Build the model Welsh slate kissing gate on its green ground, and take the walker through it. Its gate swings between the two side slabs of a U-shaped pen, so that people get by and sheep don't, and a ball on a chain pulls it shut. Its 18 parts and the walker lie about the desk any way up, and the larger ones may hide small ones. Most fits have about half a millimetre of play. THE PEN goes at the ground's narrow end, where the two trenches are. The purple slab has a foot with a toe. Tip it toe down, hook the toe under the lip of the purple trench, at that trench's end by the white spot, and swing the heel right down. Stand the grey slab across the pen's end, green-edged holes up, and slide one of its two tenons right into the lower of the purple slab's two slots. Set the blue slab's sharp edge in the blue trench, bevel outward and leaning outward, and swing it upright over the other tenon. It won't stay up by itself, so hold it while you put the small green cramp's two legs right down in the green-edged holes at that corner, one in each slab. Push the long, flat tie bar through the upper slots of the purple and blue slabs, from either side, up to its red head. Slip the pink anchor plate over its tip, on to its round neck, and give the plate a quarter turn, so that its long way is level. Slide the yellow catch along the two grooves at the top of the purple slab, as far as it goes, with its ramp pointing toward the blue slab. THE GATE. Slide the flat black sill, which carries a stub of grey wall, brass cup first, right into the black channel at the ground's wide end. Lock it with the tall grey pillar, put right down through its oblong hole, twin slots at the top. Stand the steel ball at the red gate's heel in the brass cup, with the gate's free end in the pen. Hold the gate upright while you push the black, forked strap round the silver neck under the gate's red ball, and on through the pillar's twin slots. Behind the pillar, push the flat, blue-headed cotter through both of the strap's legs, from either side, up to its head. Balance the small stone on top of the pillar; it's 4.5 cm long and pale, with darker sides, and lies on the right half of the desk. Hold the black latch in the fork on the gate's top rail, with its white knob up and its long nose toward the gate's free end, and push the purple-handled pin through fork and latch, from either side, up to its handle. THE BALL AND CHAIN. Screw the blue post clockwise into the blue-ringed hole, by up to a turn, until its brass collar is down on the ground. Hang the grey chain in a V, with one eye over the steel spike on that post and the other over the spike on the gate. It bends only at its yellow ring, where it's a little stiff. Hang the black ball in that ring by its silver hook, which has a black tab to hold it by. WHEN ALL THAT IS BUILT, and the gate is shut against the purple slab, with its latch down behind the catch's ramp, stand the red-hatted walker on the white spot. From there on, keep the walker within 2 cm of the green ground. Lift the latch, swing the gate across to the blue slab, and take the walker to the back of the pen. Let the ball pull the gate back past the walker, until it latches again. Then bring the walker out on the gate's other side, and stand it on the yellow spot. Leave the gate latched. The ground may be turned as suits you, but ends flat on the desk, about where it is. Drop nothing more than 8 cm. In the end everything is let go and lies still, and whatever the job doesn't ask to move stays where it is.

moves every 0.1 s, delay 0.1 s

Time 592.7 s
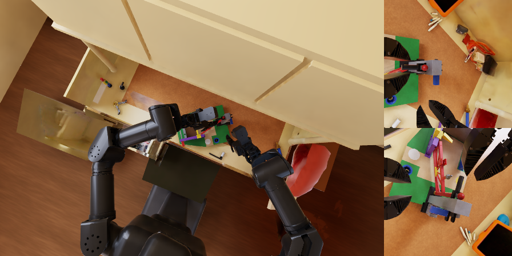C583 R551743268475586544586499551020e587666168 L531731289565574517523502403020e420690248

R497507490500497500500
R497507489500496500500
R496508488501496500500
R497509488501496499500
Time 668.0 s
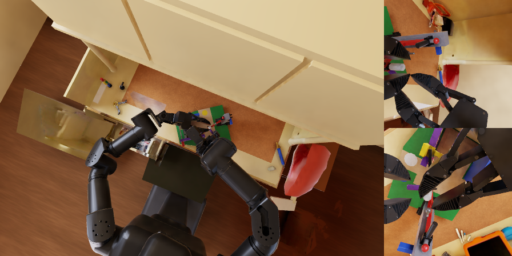C583 R529746269521589540571458556030e560663192 L524741280595527483482500402022e400722234

R506501498495491495500 L488496501
R504501498495491496500e493487500 L488496503
R506502497493488495500e493484498 L494498501
R514502497492485492500 L498500500
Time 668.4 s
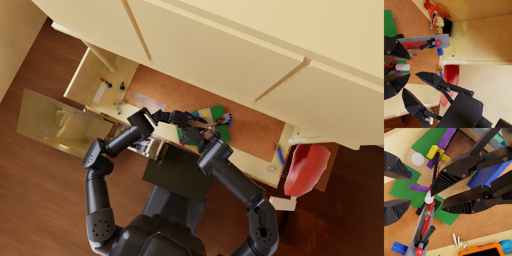C583 R531746269520591536561459568033e559660192 L520740281595527483482500402022e397721234

R514504494492486493500
R514505494493487494500
R511504496495491495500
R513504495495492495500
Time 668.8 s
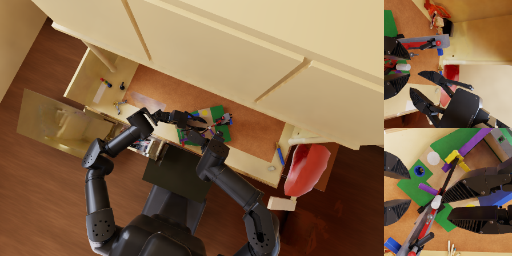C583 R536747267522593531543463582033e558655190 L520740281595527483482500402022e396721234

R513504496494490495500
R515504495494490495500
R515504495495491495500
R515504494495491495500e507500496
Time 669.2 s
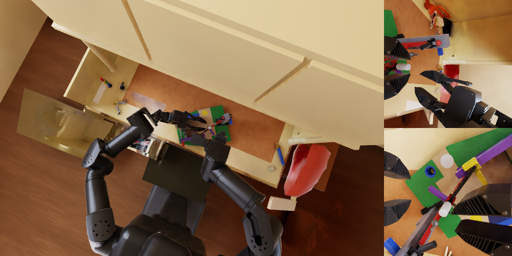C583 R541749266524593527528467590033e558651189 L519740280595527483482500402022e396721234

R516504494494491495500e509502496
R510506495495494497500
R511506495496494497500
R513504496496493497500
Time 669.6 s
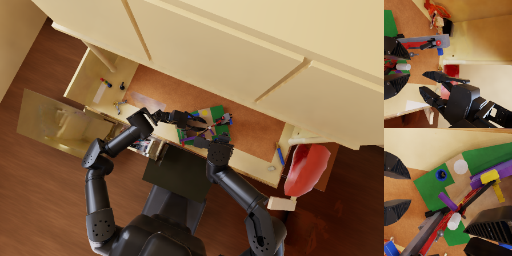C583 R546750264526594523516472595033e560651187 L519740280595527483482500402022e396721234

R516504494495493496500
R515503495496493496500
R514503495496493497500e511504495
R515504495495493497500e512505495
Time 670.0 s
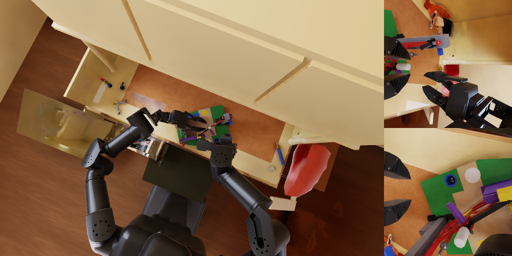C583 R552751263529593521503477597033e561649186 L519740280595527483482500402022e396721234

R513507494495493497500
R514506494495493496500
R511503496497496498500
R511502497498496498500e508503496
